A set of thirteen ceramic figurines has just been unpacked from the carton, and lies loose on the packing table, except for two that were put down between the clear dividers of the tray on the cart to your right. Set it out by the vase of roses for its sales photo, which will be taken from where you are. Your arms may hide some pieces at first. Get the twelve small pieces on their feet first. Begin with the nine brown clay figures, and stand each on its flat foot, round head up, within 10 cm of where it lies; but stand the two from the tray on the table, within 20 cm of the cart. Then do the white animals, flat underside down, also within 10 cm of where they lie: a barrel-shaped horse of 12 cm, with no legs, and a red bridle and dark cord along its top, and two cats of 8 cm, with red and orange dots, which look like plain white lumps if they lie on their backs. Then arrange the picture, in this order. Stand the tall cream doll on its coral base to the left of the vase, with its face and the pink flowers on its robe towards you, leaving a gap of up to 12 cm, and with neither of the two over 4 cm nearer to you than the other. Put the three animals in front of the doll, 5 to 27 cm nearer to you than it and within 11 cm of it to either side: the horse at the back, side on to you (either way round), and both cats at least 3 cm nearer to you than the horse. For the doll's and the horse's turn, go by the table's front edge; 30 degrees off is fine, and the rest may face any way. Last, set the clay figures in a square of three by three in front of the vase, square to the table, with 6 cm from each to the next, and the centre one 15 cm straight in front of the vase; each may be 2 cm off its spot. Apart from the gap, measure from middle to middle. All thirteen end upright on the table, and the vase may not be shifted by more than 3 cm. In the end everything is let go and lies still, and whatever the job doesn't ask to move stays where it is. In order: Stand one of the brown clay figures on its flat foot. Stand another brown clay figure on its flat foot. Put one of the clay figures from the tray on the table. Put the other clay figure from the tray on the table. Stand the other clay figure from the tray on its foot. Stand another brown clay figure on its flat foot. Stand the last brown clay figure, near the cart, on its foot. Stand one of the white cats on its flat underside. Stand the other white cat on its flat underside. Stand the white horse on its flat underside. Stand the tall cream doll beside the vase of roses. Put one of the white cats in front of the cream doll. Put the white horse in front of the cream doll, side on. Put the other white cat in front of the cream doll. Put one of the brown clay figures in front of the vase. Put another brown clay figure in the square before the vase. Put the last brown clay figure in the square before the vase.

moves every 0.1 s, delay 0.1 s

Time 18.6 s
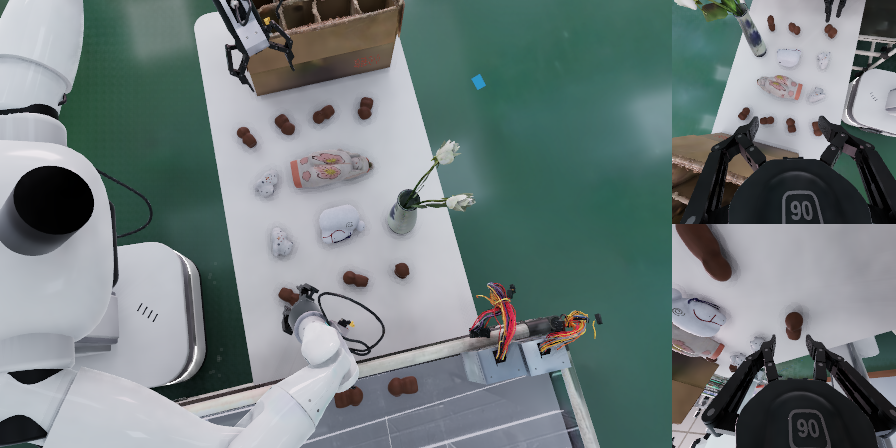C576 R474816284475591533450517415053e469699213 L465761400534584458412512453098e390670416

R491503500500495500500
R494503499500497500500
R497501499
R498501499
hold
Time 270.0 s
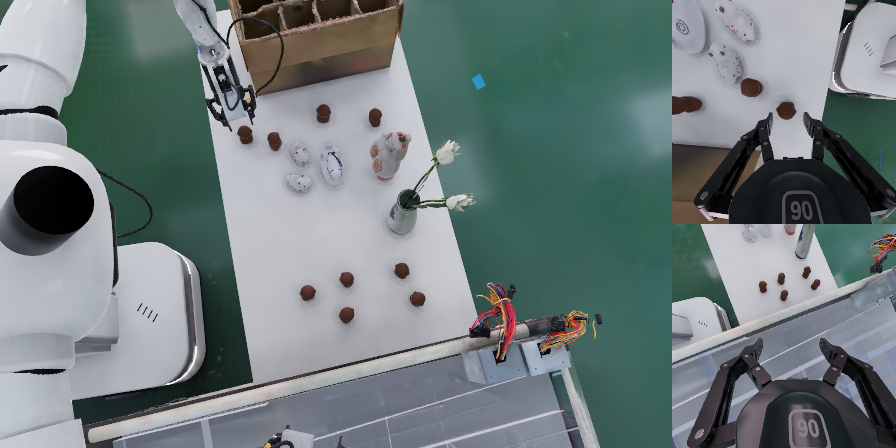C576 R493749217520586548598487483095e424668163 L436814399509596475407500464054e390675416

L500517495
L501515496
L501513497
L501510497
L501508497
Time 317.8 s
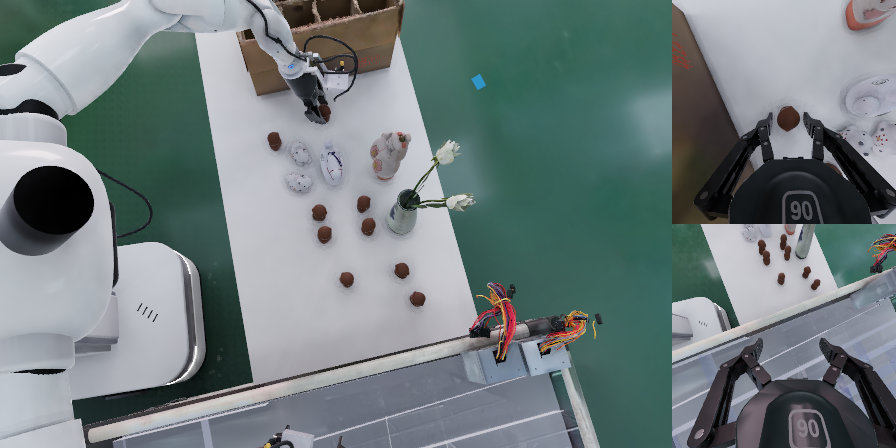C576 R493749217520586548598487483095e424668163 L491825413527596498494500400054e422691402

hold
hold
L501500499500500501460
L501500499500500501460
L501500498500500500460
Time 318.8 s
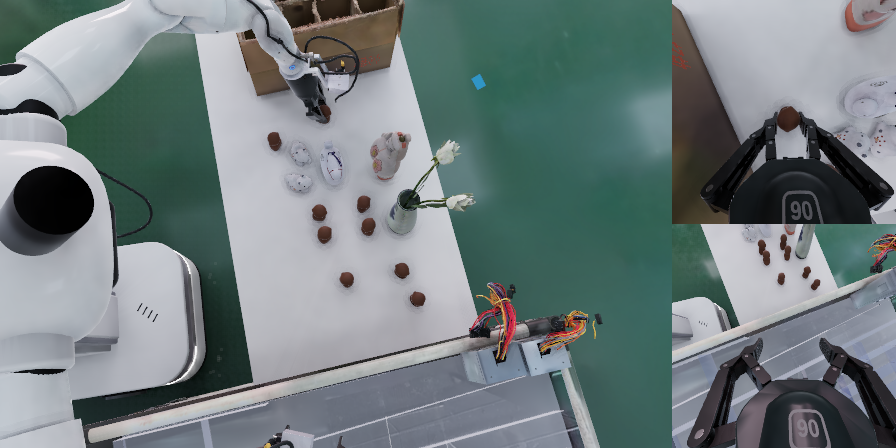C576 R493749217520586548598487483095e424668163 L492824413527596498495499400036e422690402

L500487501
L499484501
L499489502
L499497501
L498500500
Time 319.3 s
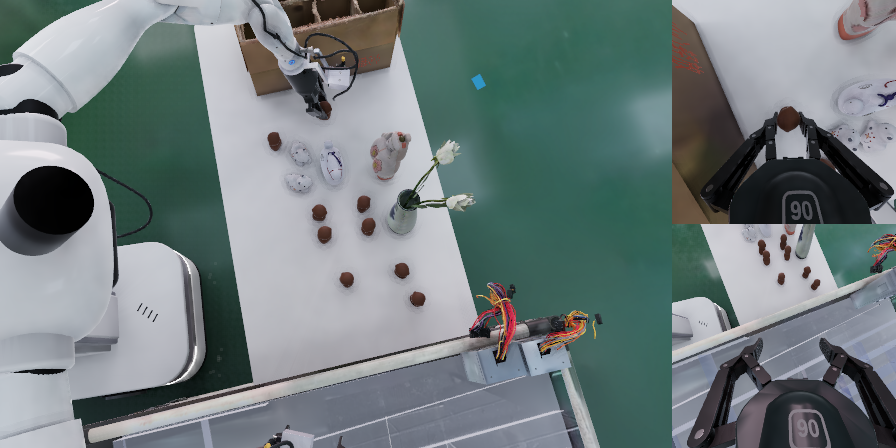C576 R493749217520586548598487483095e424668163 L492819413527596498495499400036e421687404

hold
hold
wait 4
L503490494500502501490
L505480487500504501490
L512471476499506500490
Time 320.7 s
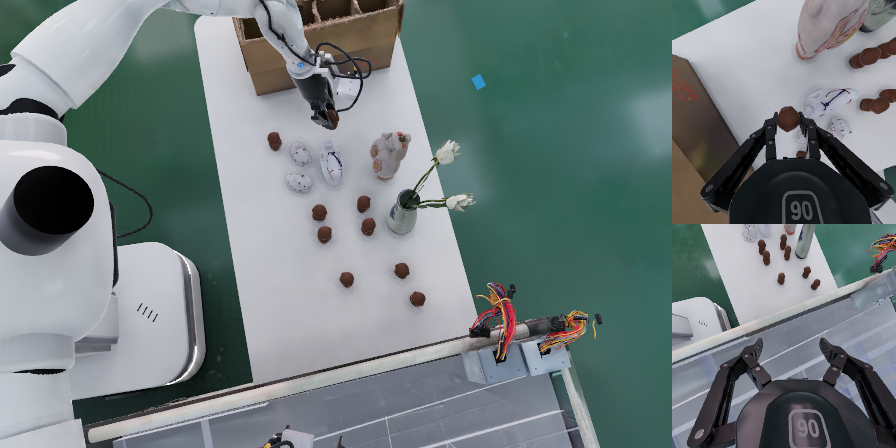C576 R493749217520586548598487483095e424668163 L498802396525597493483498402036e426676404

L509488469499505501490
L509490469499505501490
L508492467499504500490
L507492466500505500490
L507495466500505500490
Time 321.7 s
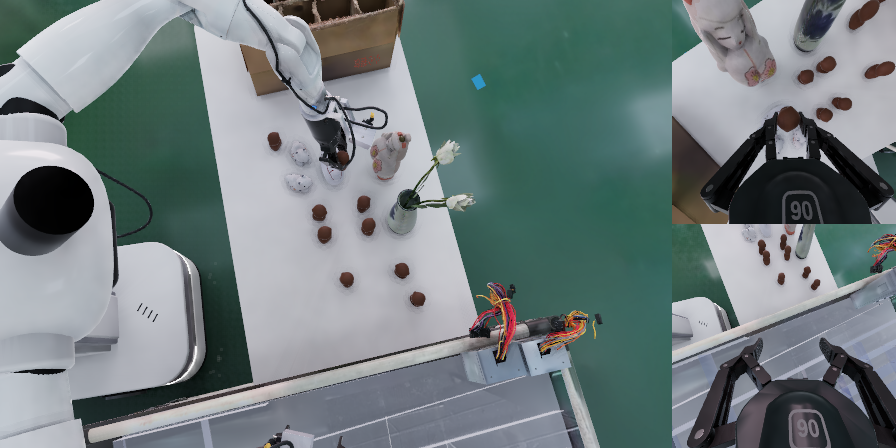C576 R493749217520586548598487483095e424668163 L505797364522597488469496405036e437673395

L503509466499504500490e511511488
L502511466499505500490
L502513468500505500490
L502515468500505499490
L500518468500504500490
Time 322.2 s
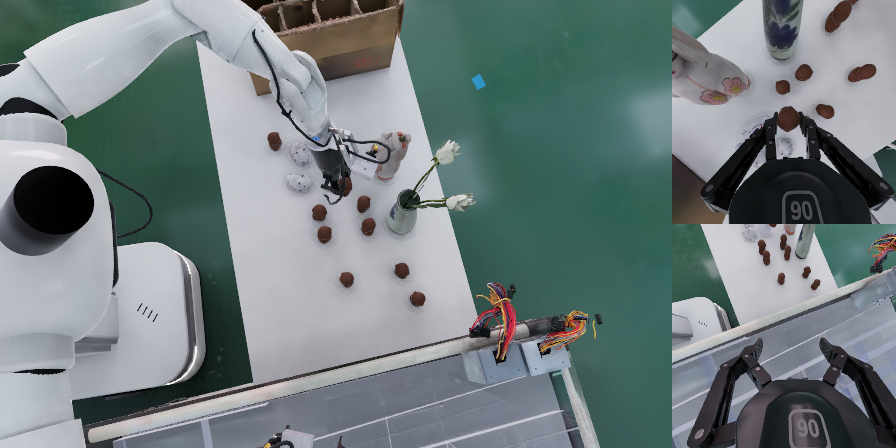C576 R493749217520586548598487483095e424668163 L506803348522597486462495408036e443677388

L500519470500504500490
L501520471500504499490
L502522473501504498490
L502523475501504498490
L502520478501504498490
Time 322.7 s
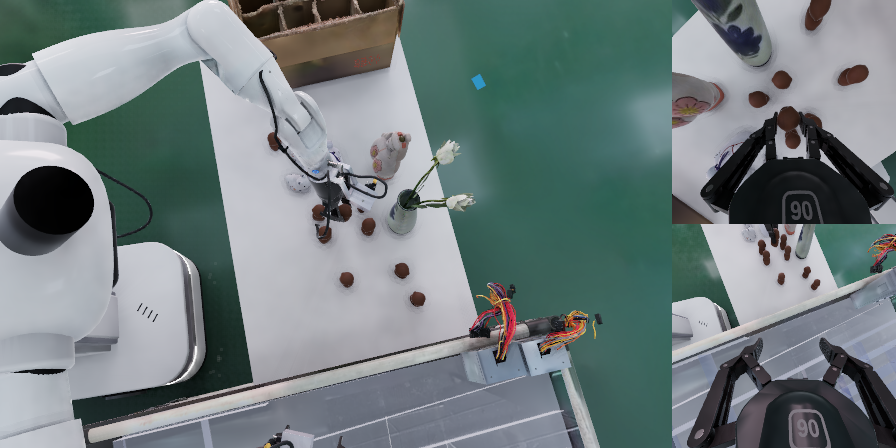C576 R493749217520586548598487483095e424668163 L506813335522596486456497410036e448684380

L502515485
L502514490
L502514494500501499490e498516494
L501513495e497515496
L501510495
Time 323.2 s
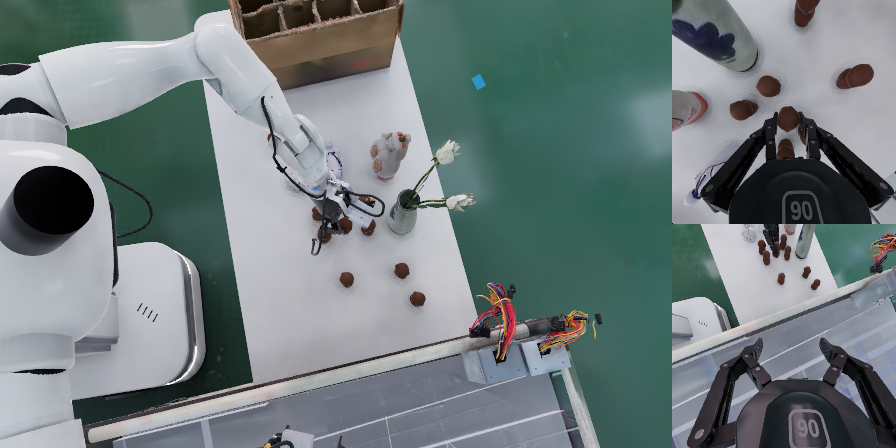C576 R493749217520586548598487483095e424668163 L507821331523596486454499411036e449690375

L502508495
L502507495500501499490
L502506495
L501507497
L500508498
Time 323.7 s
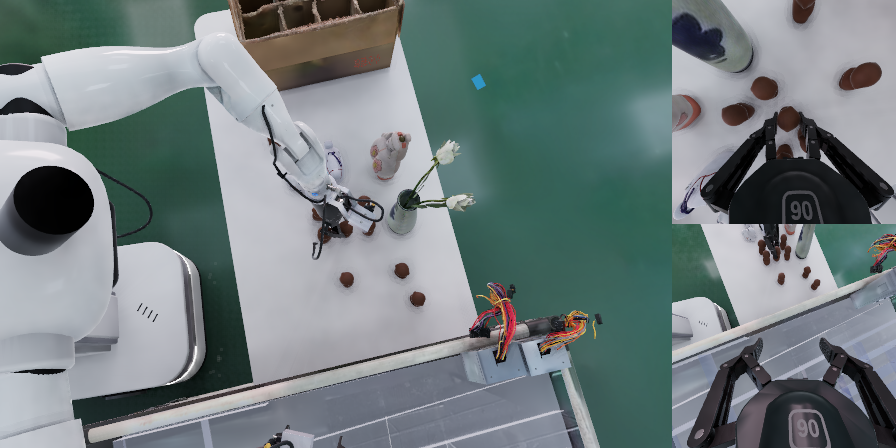C576 R493749217520586548598487483095e424668163 L507824330524596487453500412036e449693373

L500505498
L500502498
L499501498
L499501498
L499501498
L499501498
L499501498
L499501499
L498501499499500500516
L498501499499500500516
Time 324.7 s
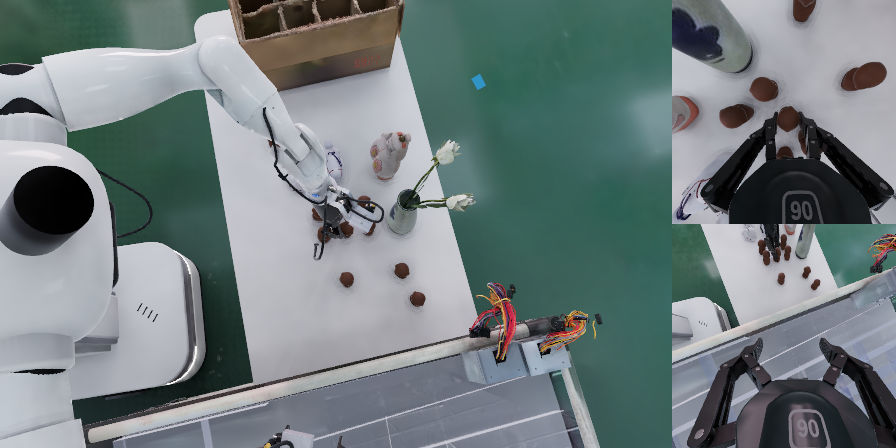C576 R493749217520586548598487483095e424668163 L508825329525596486453499412037e449694373

L498501499500500501514
L502499500
L503498500
hold
hold
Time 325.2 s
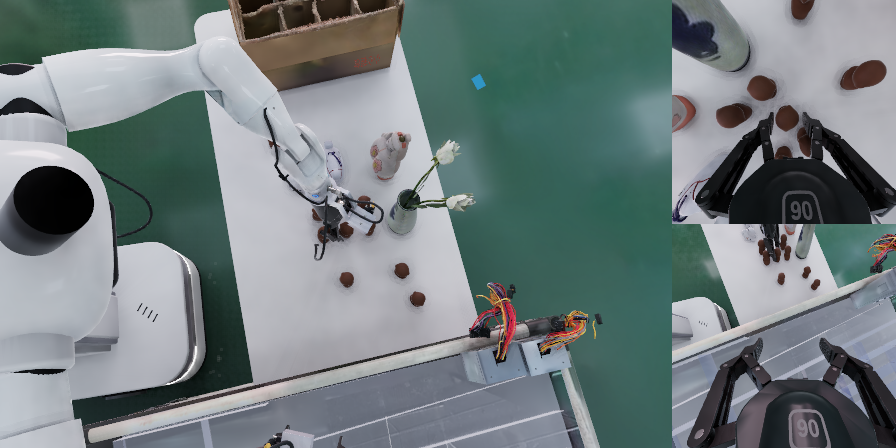C576 R493749217520586548598487483095e424668163 L507825329524596486453499412051e448693374

L497488502
L494475504
L489467513499503500500
L482466522498506501500
L479475528498506502500
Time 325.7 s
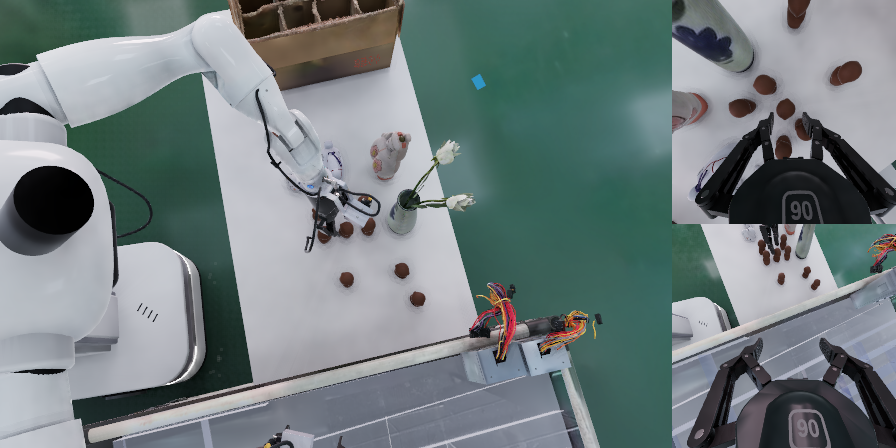C576 R493749217520586548598487483095e424668163 L503813333523596483449497414051e445686382

L480485526498505502500
L479492527498504502500
L480494527498504501500
L479496528499504501500
L478498527499503501500
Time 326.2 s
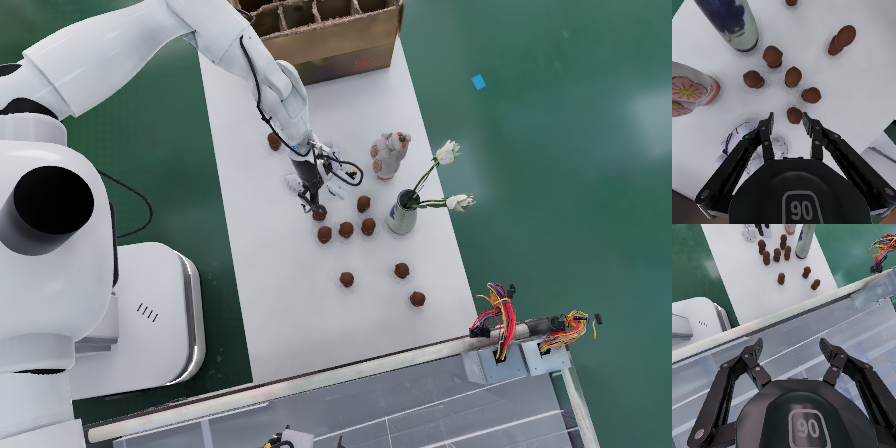C576 R493749217520586548598487483095e424668163 L493808347519596479441494420051e435681396

L478500527499503500500e474502520
L478501528499503500500e473503519
L478502528500503501500
L479502527500503501500
L479503528500502500500
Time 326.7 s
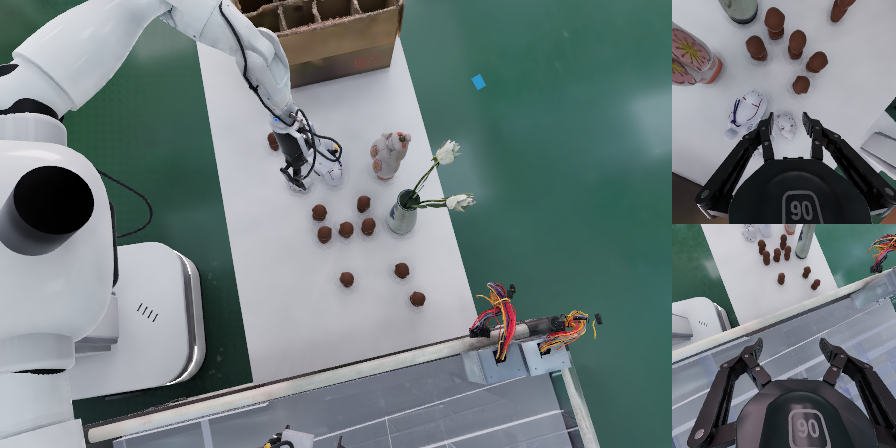C576 R493749217520586548598487483095e424668163 L482808360517596477435493425051e422681405

L478504529501502500500
L478504527
L480503526500502499500
L479504527501503499500
L479504528
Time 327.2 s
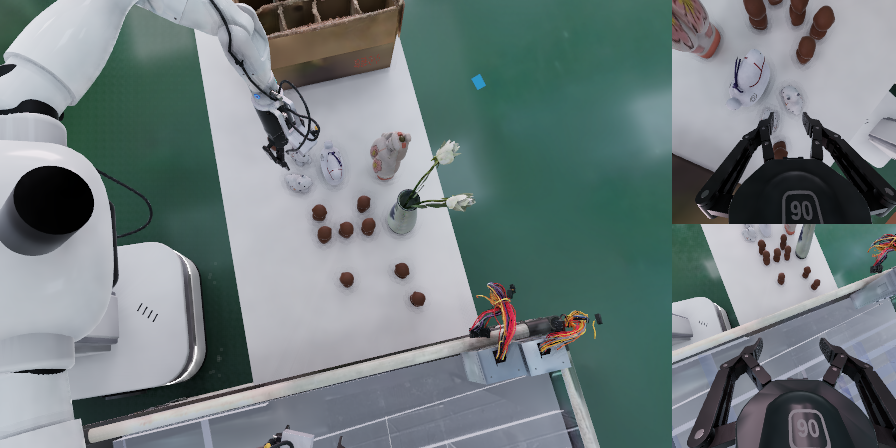C576 R493749217520586548598487483095e424668163 L471810375517596477431495428051e410680411

L479504527501502499500
L480505527
L487503516501500500500
L490502513501500500500
L489503513501502499500
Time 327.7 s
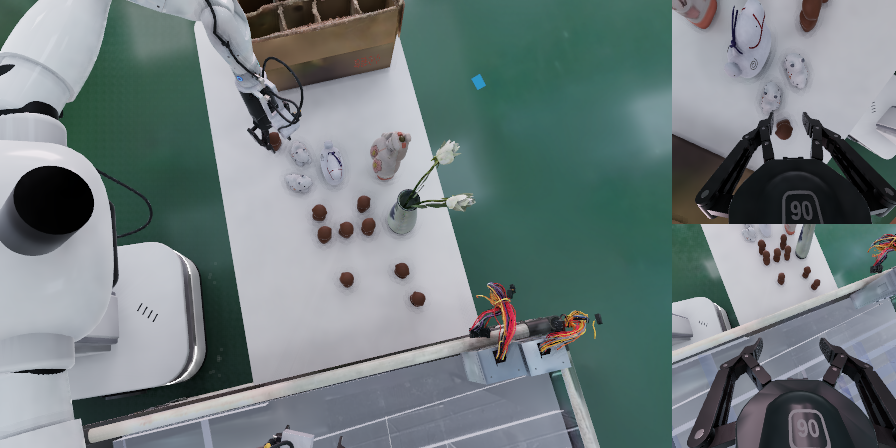C576 R493749217520586548598487483095e424668163 L463811385518596478428498431051e402679413

L487504516
L492502512501500500500
L494501509
L494502508
L494502507500501500500
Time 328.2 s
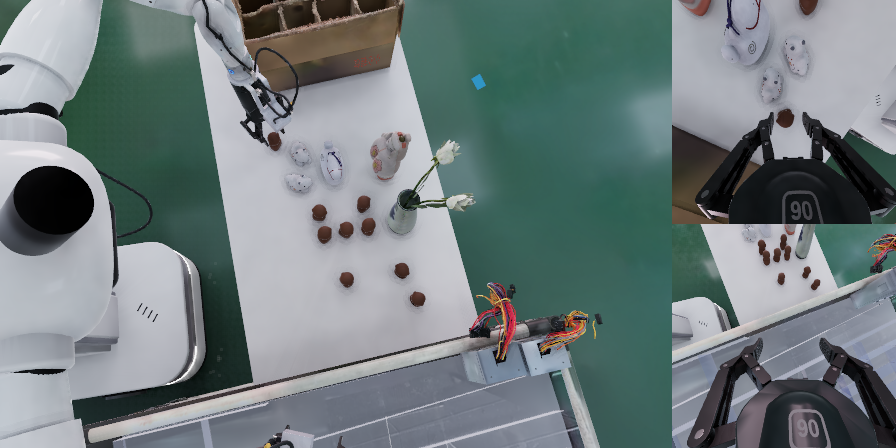C576 R493749217520586548598487483095e424668163 L458812390518596480427499431051e398678414

L496502507
L495502506
L494502506501500500500
L496501505
L497501502
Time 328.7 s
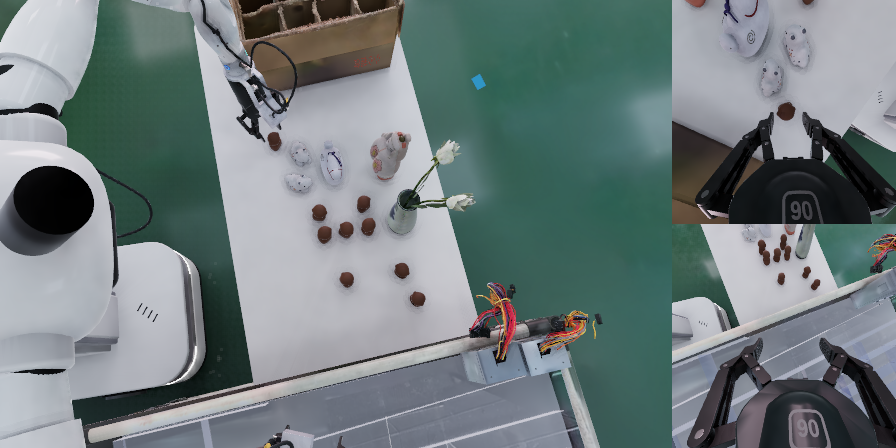C576 R493749217520586548598487483095e424668163 L456813393518596480427500432051e396678415

L497501501
L498501500
L499501500
L499501500
L498501500
L499501500
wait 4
L500507499
L501514497
L502516496
L504514497
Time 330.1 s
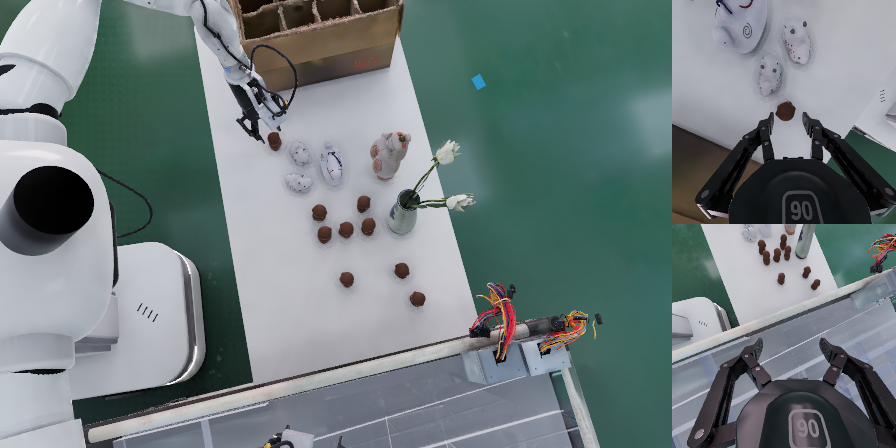C576 R493749217520586548598487483095e424668163 L456817393518596480427499432051e397680414

L503512498
L503510498
L503508498
L503507498
L502507498
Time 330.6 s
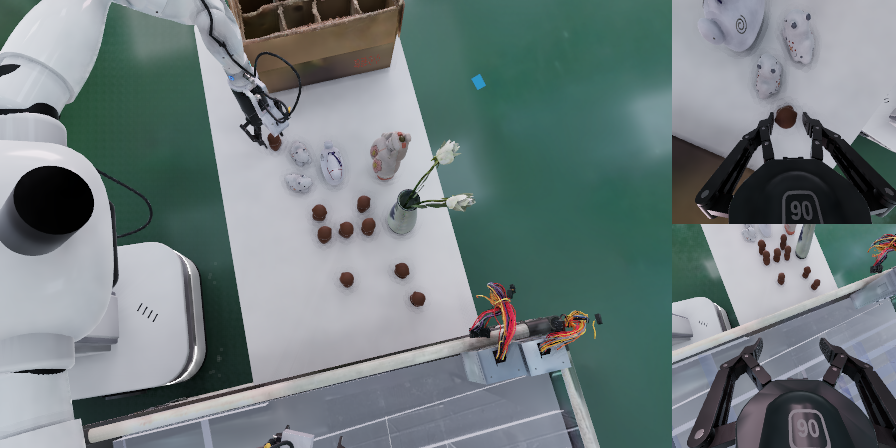C576 R493749217520586548598487483095e424668163 L457822392518596480427499432051e400683413

L502507499
L502506499
L503503499
L503500499
L502499500
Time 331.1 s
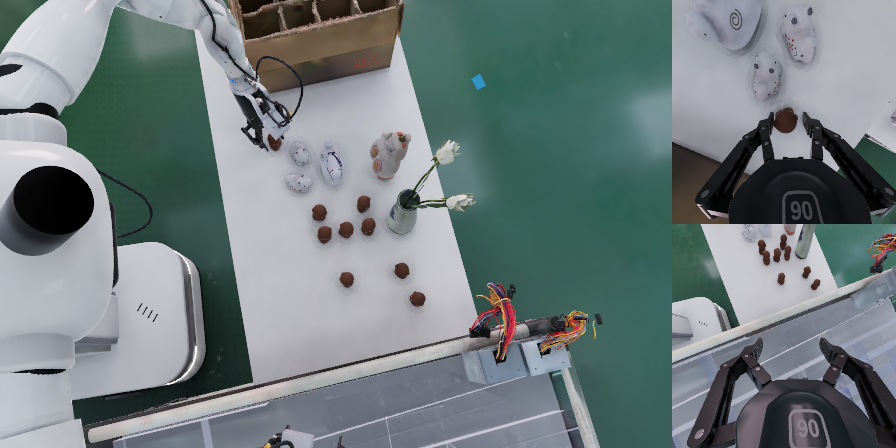C576 R493749217520586548598487483095e424668163 L457825391517596480426499432051e401685412

L502499500
L502499500
L502499500
hold
L501500500500500500460
L501500500500500500460
L501500500500500500460
L501500500500500500463
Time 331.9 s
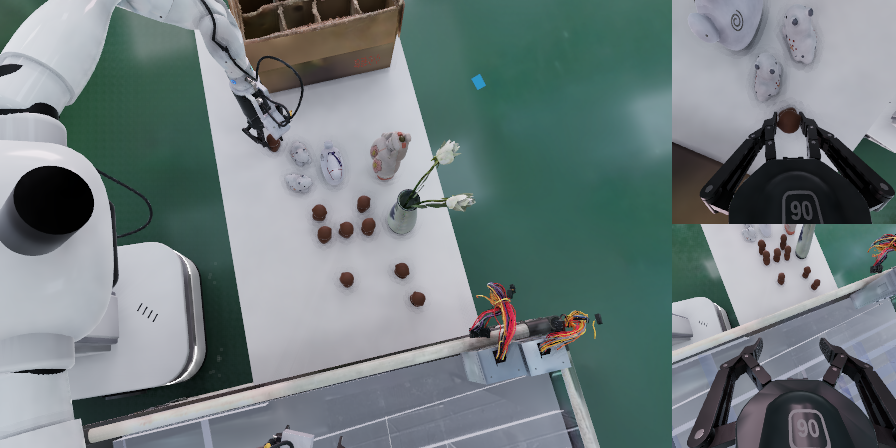C576 R493749217520586548598487483095e424668163 L457825391518596480427499432038e401685412

L501500500500500500463
L500500500500500500463
L500496500
L500492500
L499487501
L498484501
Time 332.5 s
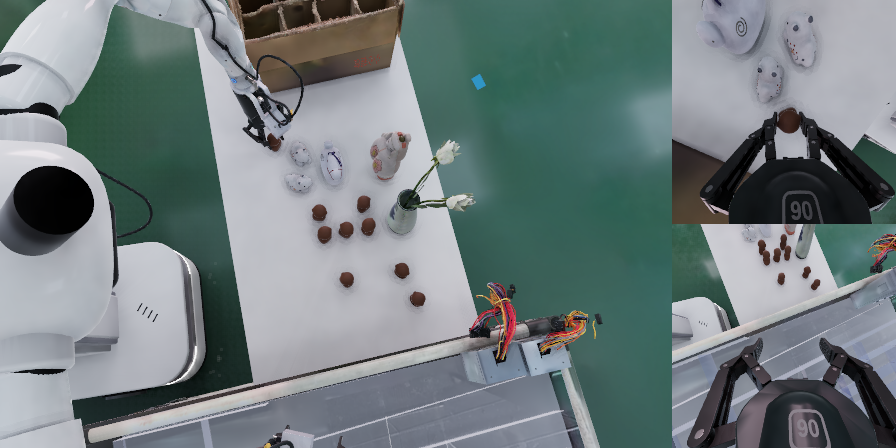C576 R493749217520586548598487483095e424668163 L458822391518596480427500432038e401684413

L497490501
L497498501
L496501501
L497501500
L497501500
L497501500
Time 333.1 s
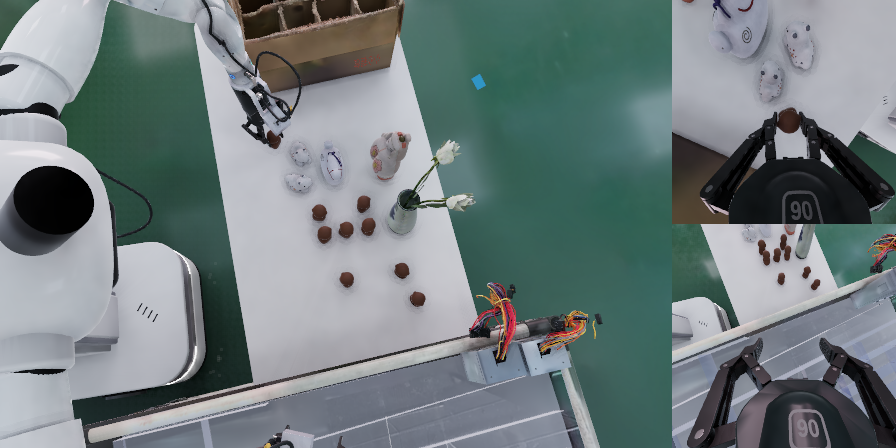C576 R493749217520586548598487483095e424668163 L458819391518596480427500432038e400681413

hold
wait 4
L506492493499499500490
L511483486498498501490
L517480481498499501490
L519482478498499501490
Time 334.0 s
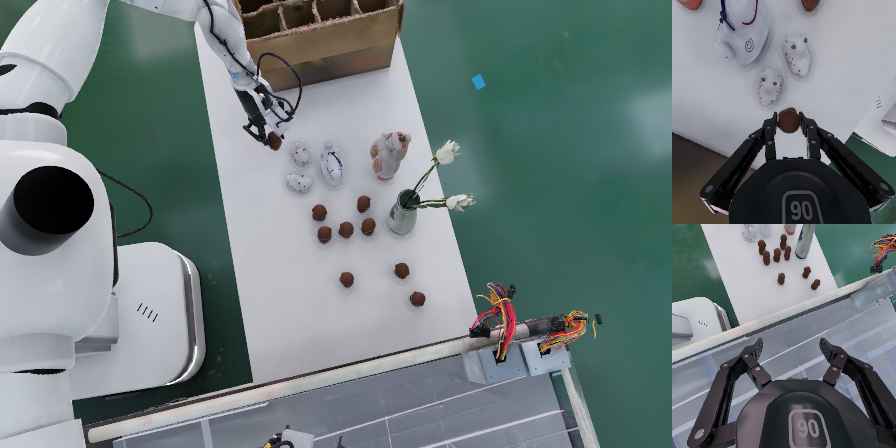C576 R493749217520586548598487483095e424668163 L461814387517596479429497430038e402680413

L520484476498499500490
L520485476498499500490
L521487475
L523489475498500500490
L523491475
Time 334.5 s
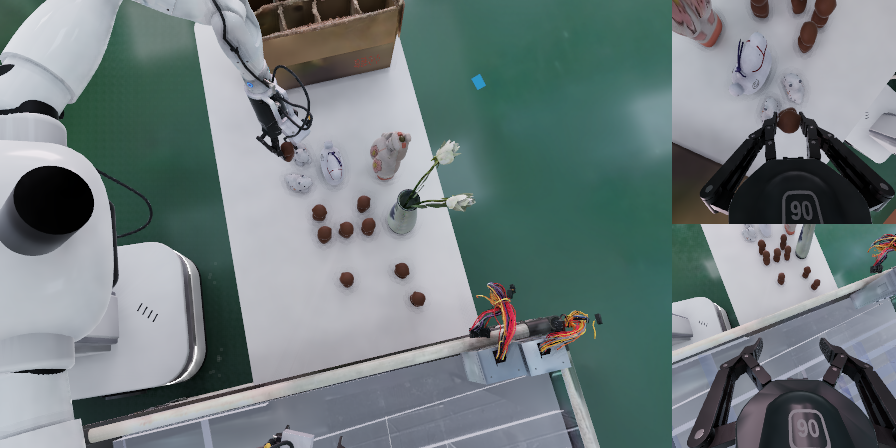C576 R493749217520586548598487483095e424668163 L471807375517596476430494429038e410679411

L524491476499498500490
L527492475
L525495475500499499490
L525497477
L526498477500499499490
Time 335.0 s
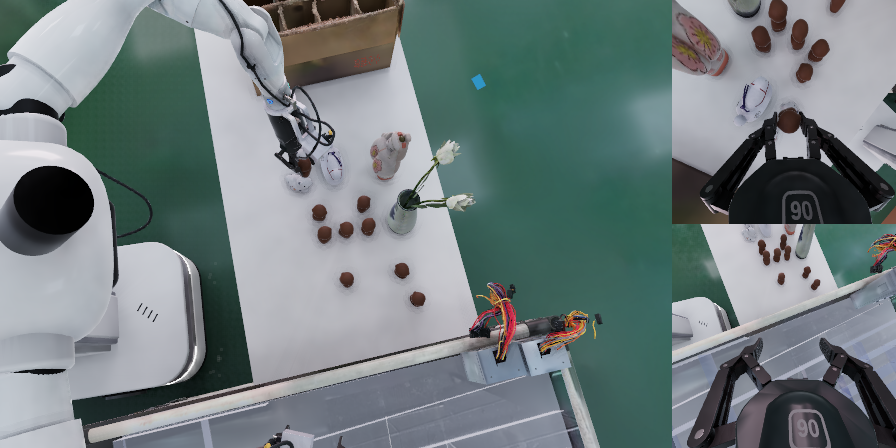C576 R493749217520586548598487483095e424668163 L483804363518595476433494426038e421679406

L527500477
L527502478500498499490
L528505479501497499490
L528507480502498499490
L527512481502498498490
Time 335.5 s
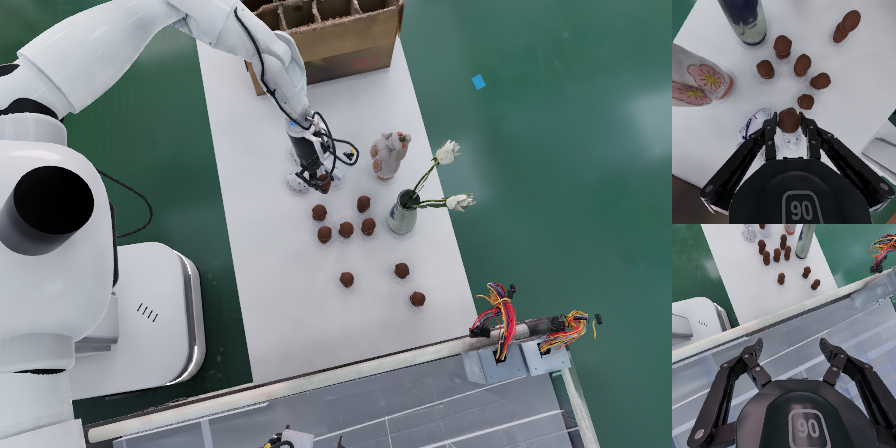C576 R493749217520586548598487483095e424668163 L496806353520595478437495423038e433682397

L525517483503497498490e520516477
L518523485503497500490
L514521485502498500490
L509515489
L505514493501499500490
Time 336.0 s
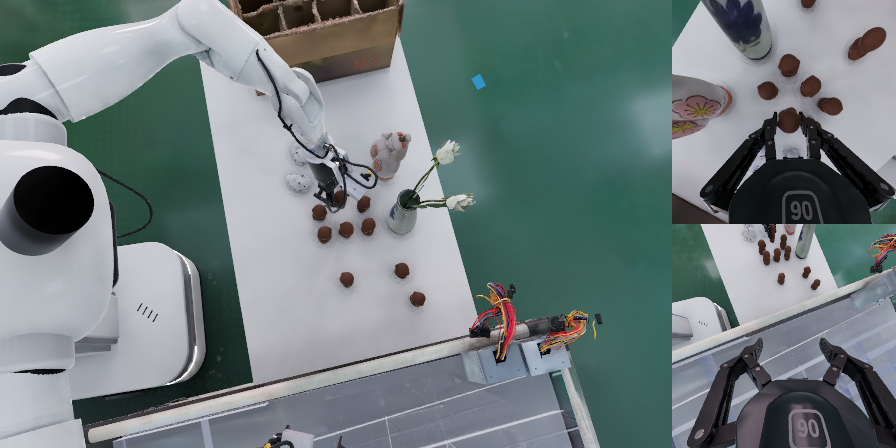C576 R493749217520586548598487483095e424668163 L505815346522596482441499420038e441688387

L503515496
L501513496
L501510497501499500490
L502508497
L502508496
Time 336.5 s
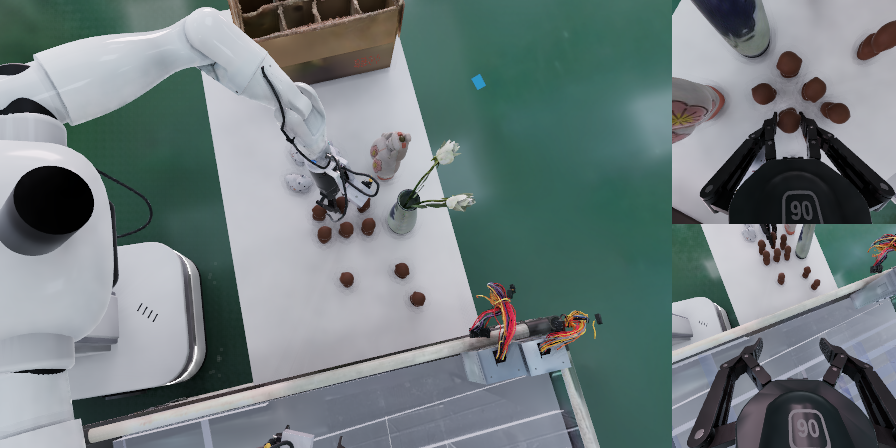C576 R493749217520586548598487483095e424668163 L505821344521596484442499418038e443692383

L502505499
L501505499
L502505498
L501506498
L502503498
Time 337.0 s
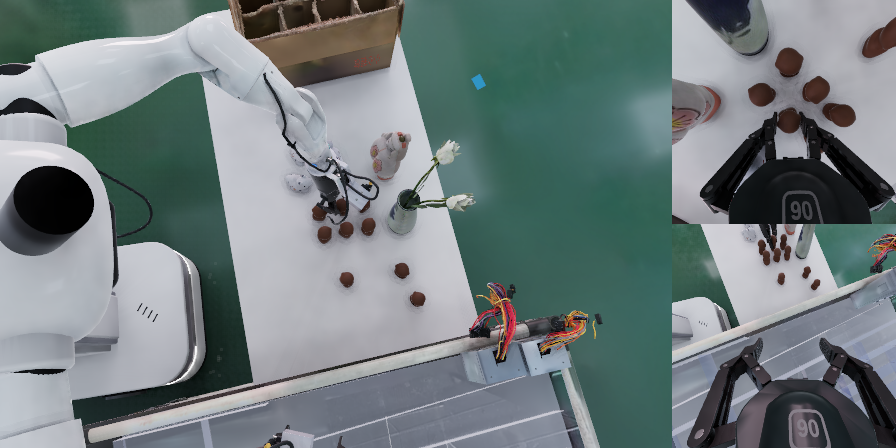C576 R493749217520586548598487483095e424668163 L505825345521597485442500419038e443694382

L502501497
L502499496
L502499497
L502499497
L501499498
hold
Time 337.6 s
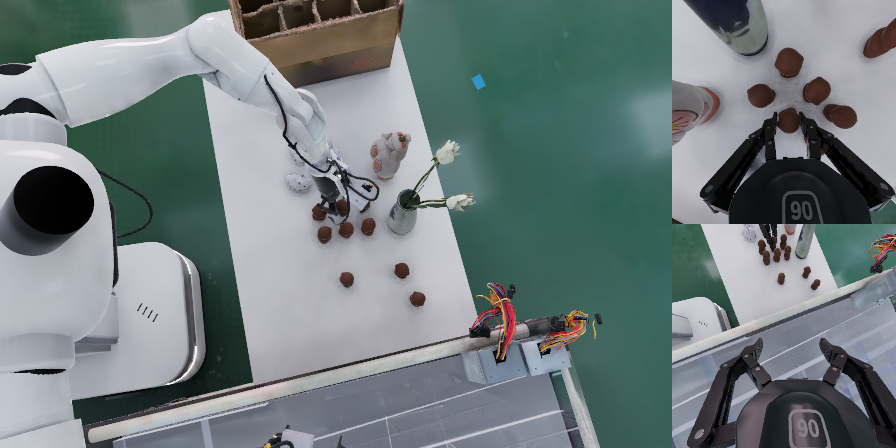C576 R493749217520586548598487483095e424668163 L505825344521596484442500419038e443694381

hold
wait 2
L500500500500500500514
L500500500500500500514
L500500500500500500512
hold
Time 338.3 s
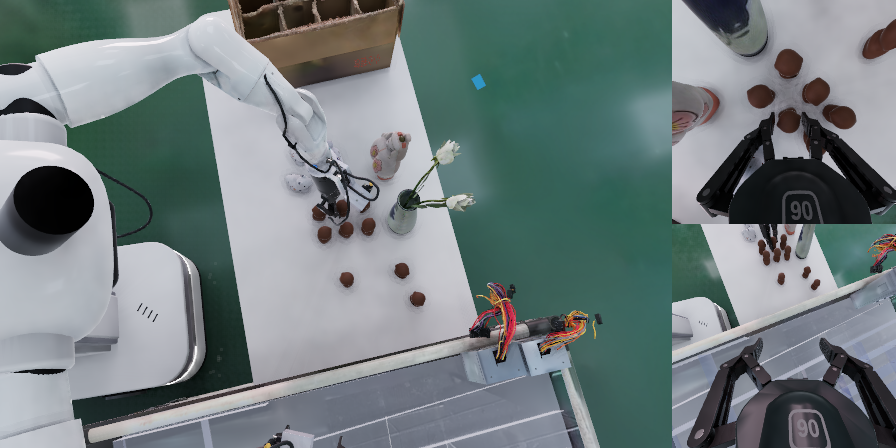C576 R493749217520586548598487483095e424668163 L505825344522596484442500418050e443693382

hold
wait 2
L497488502
L495475504
L499465497499506498500
L502462487498511496500
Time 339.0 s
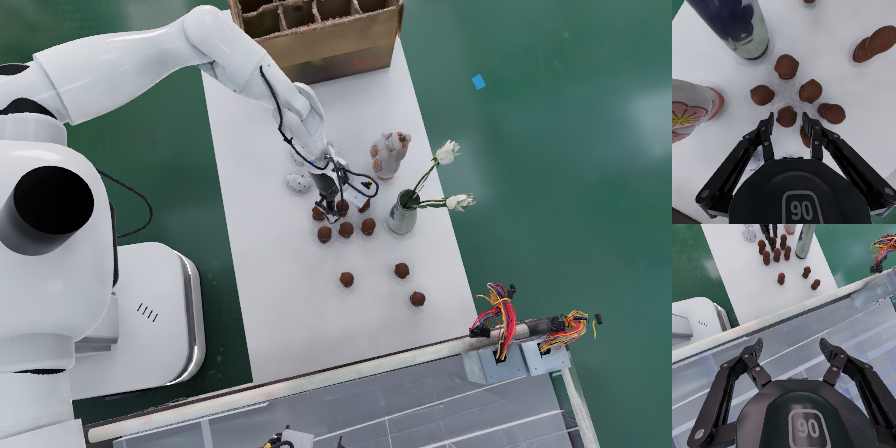C576 R493749217520586548598487483095e424668163 L505816344522596483440500420050e442690385

L504472475497511496500
L505484469496510496500
L502495465495510497500
L502499463495509497500
L501503464495508497500
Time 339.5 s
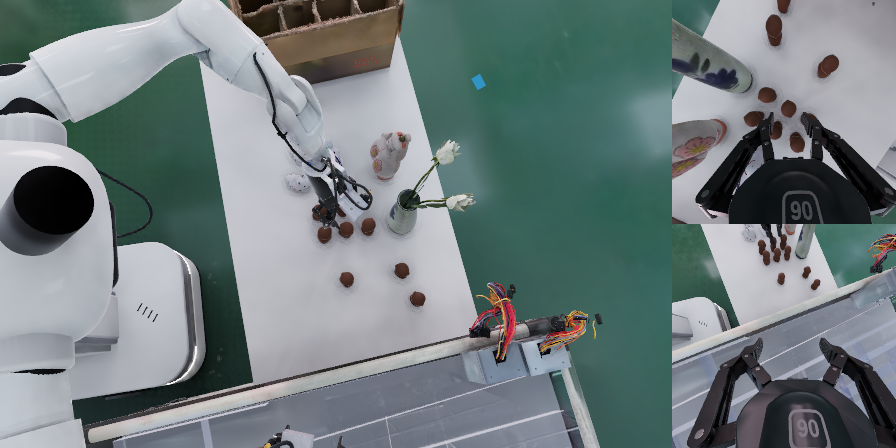C576 R493749217520586548598487483095e424668163 L507808329524593472426499433050e442687386

L501504463496509497500
L500506464496508497500
L500506465496507497500
L499504479497504499500
L500503482498503499500
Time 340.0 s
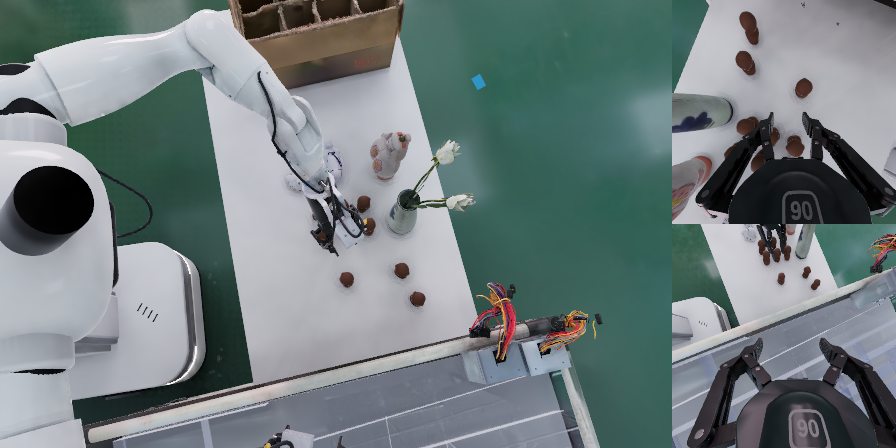C576 R493749217520586548598487483095e424668163 L507810312525589462417499444050e443693382

L500504482498503498500
L498505480498504498500e499512493
L499504485499503499500
L500503488499502499500
L499503491499502499500
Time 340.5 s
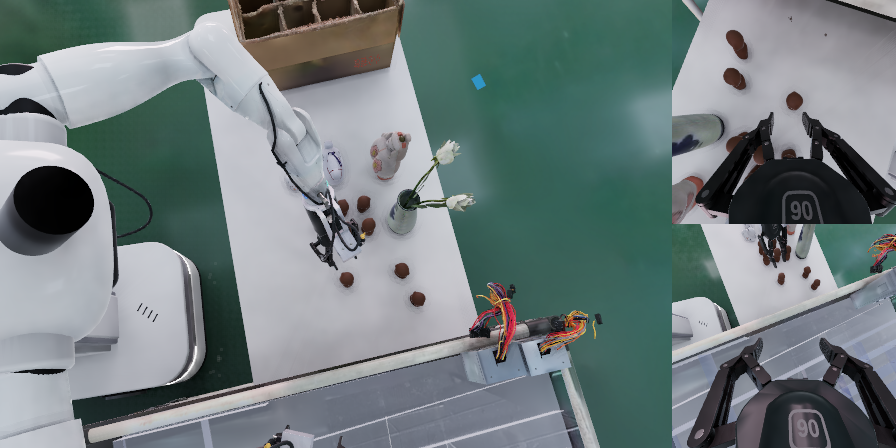C576 R493749217520586548598487483095e424668163 L507812304525588459415500447050e443696379

L499503492499502499500
L500502492
L500502492499502499500
L500502492
L499502494
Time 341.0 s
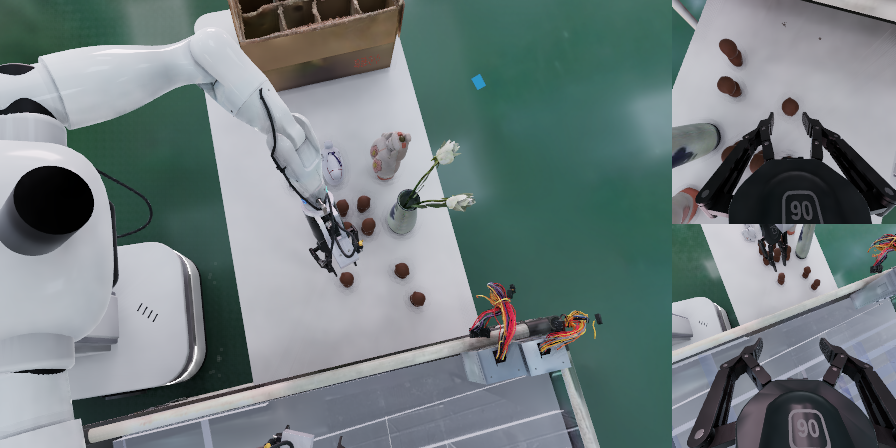C576 R493749217520586548598487483095e424668163 L506813301525586457413500450050e443698378

L500501496
L499502499
L499502500
hold
hold
